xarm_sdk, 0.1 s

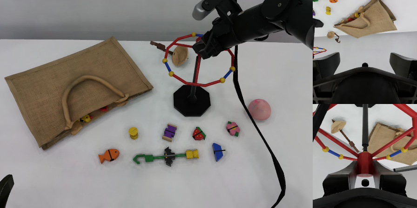R 465 -84 252, 41 52 -75, -78 62 0, 26. L 112 299 301, 86 -5 -51, 7 100 3, 99. Camera 4 1 698, 54 4 -84, 3 -100 -2
right.set_servo_cartesian([465.2, -83.6, 252.3, -179.7, 41.3, -128.1])
right.set_gripper_position(219)
left.set_servo_cartesian([112.4, 298.8, 300.9, 176.6, 59.4, 172.7])
left.set_gripper_position(850)

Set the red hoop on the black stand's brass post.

right.set_servo_cartesian([465.7, -83.7, 247.9, -179.5, 41.4, -128.0])
right.set_gripper_position(430)
left.set_servo_cartesian([112.4, 298.7, 300.9, 176.6, 59.5, 172.8])
